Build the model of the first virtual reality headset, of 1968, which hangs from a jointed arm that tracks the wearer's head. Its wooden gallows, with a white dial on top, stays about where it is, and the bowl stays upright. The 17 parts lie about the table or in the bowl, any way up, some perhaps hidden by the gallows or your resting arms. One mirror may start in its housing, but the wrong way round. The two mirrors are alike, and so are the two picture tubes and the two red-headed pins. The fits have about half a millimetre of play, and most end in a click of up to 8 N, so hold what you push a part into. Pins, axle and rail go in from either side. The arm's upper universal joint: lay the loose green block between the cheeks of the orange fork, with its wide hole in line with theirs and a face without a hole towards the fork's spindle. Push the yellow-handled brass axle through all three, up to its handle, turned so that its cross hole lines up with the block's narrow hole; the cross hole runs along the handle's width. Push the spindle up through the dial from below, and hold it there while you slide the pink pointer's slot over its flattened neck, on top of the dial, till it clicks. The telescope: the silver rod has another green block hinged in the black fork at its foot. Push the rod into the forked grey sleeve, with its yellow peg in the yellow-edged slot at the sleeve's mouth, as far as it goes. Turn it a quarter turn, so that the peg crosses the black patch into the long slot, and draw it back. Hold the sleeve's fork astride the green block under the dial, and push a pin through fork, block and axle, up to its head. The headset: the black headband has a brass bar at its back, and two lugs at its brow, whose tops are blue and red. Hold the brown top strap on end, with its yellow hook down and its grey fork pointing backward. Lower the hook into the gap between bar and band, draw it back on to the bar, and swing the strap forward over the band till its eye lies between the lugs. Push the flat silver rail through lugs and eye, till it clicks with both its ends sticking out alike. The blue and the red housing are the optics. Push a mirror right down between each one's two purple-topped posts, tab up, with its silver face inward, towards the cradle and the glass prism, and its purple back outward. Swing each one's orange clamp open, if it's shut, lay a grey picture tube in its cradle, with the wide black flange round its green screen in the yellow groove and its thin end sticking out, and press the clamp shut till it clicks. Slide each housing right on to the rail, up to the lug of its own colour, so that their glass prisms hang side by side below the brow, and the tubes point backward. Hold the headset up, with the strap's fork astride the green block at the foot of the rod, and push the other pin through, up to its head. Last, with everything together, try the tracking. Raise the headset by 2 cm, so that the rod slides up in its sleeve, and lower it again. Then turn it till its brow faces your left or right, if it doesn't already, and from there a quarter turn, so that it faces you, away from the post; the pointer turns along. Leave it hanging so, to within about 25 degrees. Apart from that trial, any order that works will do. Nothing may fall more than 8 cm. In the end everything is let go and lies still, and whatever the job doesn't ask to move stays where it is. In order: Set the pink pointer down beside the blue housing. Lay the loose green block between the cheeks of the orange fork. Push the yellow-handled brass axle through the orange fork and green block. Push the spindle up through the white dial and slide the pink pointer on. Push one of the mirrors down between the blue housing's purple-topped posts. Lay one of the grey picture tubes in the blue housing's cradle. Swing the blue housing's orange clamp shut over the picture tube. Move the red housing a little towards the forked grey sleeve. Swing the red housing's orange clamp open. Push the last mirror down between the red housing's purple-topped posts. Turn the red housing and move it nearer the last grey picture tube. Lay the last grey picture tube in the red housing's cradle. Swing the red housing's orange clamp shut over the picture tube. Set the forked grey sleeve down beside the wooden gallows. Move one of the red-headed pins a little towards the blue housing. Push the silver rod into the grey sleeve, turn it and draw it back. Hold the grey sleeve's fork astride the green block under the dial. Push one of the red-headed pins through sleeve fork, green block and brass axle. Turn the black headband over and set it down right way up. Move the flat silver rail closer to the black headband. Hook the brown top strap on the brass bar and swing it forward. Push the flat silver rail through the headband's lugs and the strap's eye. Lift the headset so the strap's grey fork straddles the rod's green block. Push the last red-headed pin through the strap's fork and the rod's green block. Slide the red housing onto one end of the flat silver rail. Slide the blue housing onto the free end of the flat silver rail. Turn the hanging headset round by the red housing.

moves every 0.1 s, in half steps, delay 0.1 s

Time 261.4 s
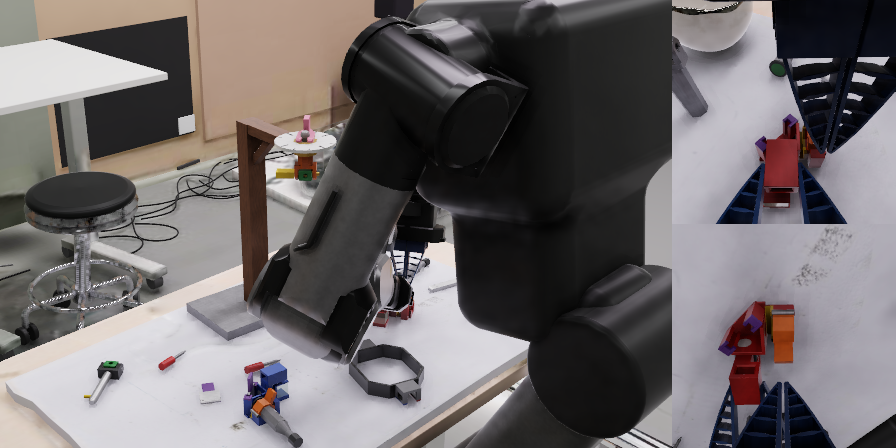C523 R528680591493597476597500474002e594594603 L521684591522553582597500475022e494623473

R503520504498502500500
R505520509498504502500
R506510513
R506496515
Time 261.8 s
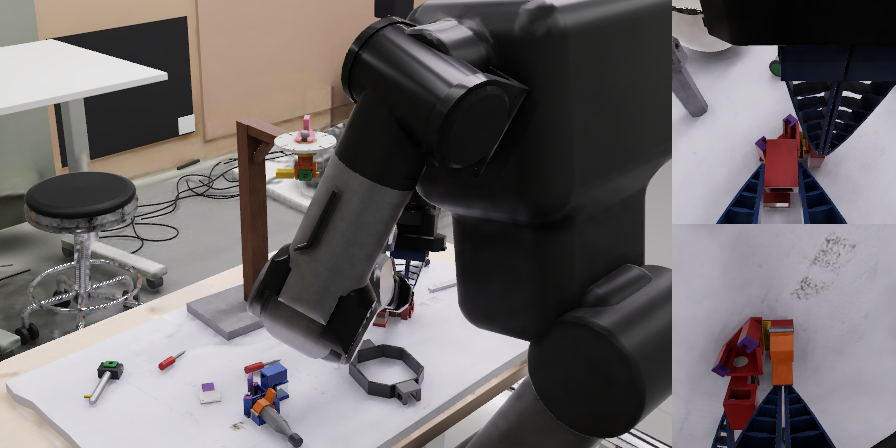C523 R529685592493596475596500472002e594595602 L521684591522553582597500475022e494623473

R505488523
R506486531
R508488531
R506490529
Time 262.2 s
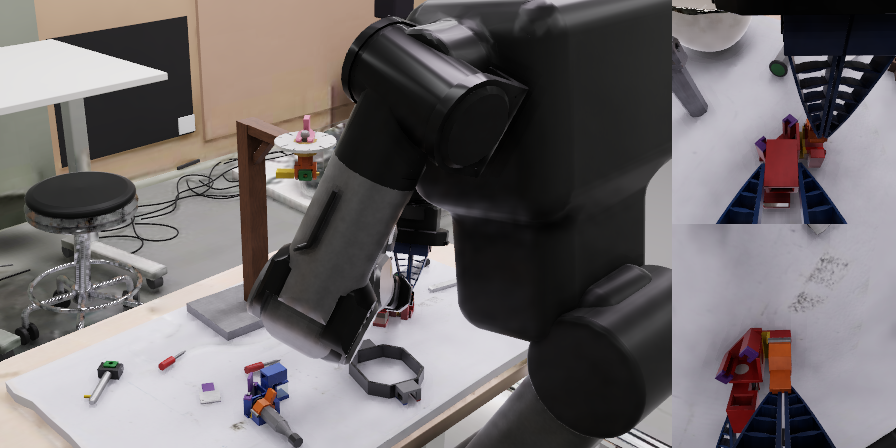C523 R530683597493596475596500472002e595594603 L521684591522553582597500475022e494623473

R506494529
R506494529
R505498525
R505500525
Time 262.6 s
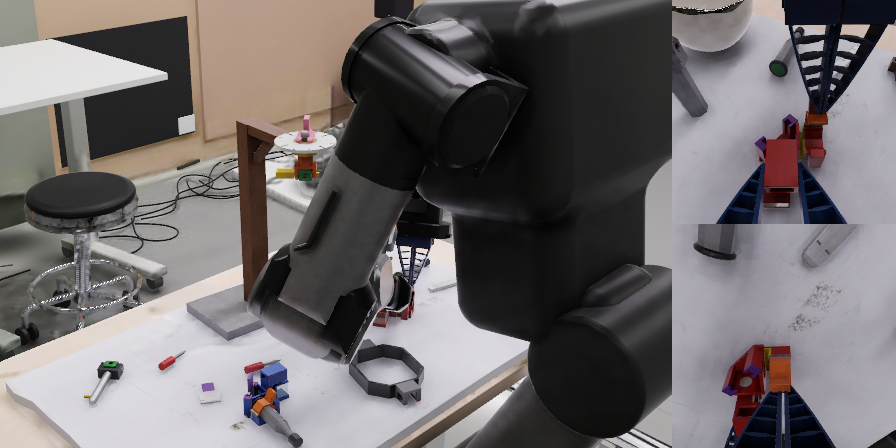C523 R532682601493596475596500472002e595593603 L521684591522553582597500475022e494623473

R505502523
R502500516
R502466514
R500432514
